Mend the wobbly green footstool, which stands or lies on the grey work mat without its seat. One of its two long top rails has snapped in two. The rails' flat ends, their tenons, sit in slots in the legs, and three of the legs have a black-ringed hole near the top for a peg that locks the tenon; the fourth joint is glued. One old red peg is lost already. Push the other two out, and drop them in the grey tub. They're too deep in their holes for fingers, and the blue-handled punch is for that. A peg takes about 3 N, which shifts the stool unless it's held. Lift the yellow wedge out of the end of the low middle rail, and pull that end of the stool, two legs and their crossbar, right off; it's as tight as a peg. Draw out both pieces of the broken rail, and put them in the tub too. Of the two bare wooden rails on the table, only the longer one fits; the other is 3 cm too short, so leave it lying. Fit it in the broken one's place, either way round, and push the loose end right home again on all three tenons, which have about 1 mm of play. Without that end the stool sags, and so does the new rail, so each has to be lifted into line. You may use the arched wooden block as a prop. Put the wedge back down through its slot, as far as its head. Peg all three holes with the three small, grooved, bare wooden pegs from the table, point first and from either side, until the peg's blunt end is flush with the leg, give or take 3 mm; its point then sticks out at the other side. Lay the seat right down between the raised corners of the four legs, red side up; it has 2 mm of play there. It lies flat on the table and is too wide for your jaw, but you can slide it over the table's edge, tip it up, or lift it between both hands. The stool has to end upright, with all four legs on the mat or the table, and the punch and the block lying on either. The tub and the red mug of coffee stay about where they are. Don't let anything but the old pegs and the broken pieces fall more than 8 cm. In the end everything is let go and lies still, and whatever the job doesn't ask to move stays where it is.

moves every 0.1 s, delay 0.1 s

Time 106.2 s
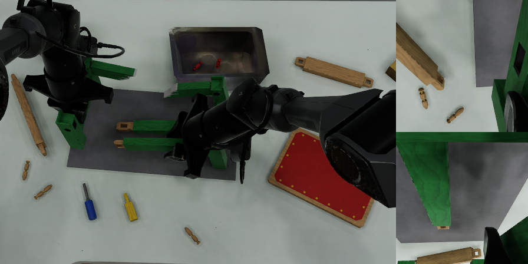C566 R488723342443582505490500400033 L447717353498598482598499483014

R499498501
R499498501
R499498501
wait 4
R508489501
R516480501
R519469504500501502500
R518461508501502504500
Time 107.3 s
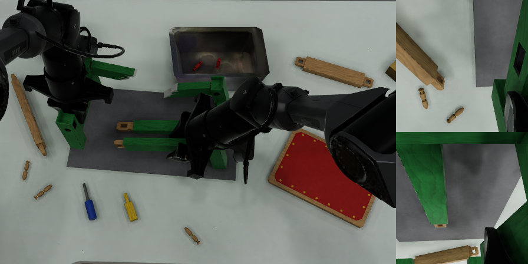C566 R490720341443582504491499400033 L447717353498598482598499483014

R501456523503504511500
R485455535504505517500
R475464541504504519495
R473472542504504519495
